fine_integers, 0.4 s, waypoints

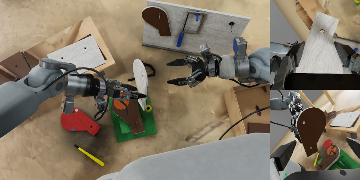R 345 -109 326, 16 97 -19, 73 -25 -63, 101. L 306 -12 300, -20 -87 -46, 60 26 -76, 63. Camera 112 45 1191, 22 -5 -97, -21 -98 0
34517,-10904,32635,-17144,-6314,-7384,10090,30638,-1173,30041,9656,23543,-15345,6267

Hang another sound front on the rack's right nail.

34184,-10272,34433,-15932,-7149,-6386,10137,32786,-1569,31903,13625,19546,-16853,2352
